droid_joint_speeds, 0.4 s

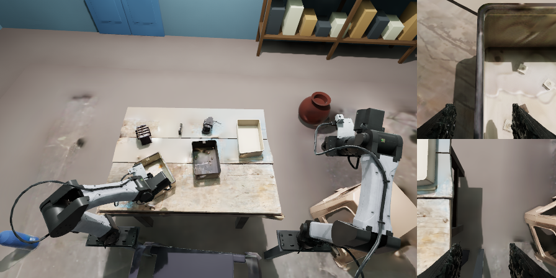R joints -13 76 100 -85 -7 -12, 271 -437 311, 48 2 -87, 2 -100 -2, 39. L joints -49 83 36 -35 -46 -79, 238 309 46, 60 40 -69, 54 -84 -2, 46. Camera -144 -11 990, 54 2 -84, 2 -100 0

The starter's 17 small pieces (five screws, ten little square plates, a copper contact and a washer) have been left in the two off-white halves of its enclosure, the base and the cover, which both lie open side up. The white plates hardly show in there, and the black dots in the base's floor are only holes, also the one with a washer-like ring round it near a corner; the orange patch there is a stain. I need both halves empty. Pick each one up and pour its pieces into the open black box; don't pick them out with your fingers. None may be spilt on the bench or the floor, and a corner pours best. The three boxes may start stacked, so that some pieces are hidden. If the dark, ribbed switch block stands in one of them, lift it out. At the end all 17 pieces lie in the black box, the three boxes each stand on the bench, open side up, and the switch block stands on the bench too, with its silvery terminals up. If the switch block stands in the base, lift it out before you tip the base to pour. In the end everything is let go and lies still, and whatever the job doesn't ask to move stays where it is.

[0.00, 0.00, 0.00, 0.00, 0.00, 0.00, 0.58, 0.01, 0.00, 0.00, 0.01, 0.00, 0.01, 0.57]
